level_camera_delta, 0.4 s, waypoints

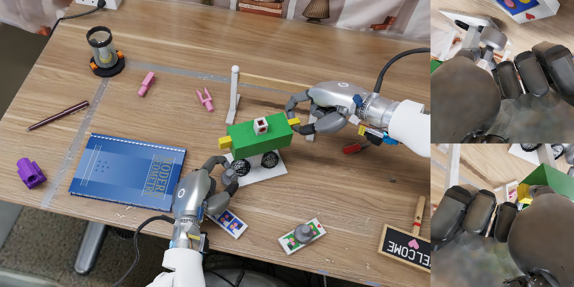R 167 757 508, -50 86 -5, 18 5 -98, 14, tips -39 -153 232, -38 -173 231, -11 -138 135, 9 -142 131, 21 -151 119. L 36 849 436, 70 51 50, -57 -2 82, 15, tips -49 159 225, -49 184 226, -18 148 133, 0 151 127, 13 162 117. Camera 903, 0 86 52, 100 0 0

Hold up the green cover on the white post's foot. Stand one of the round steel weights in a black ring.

R500499501500500500486i500500500m500500500 L515493523502500499485i500500500m500500500l500500500
